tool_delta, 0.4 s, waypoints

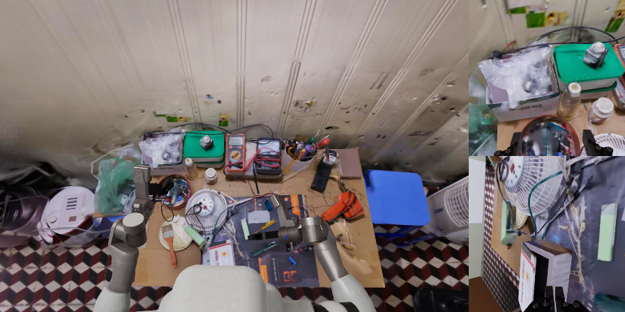R 49 1172 223, -78 63 2, 62 76 17, 2. L -281 1019 401, 10 56 82, 99 -2 -11, 70. Camera 1292, -1 90 44, 100 1 0

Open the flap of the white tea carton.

R461498534505491514501
